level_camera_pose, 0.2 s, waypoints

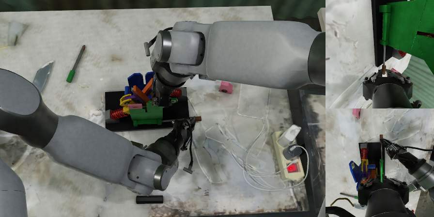R -26 845 334, -26 97 0, 5 1 -100, 5. L 93 966 330, 46 61 65, -5 -71 70, 14. Camera 996, 0 94 35, 100 0 0
R494711333474597500505501400005 L523741332546561565495429570014

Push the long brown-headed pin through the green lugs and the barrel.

R494711333474597500505501400000 L522742332546561565495429570000
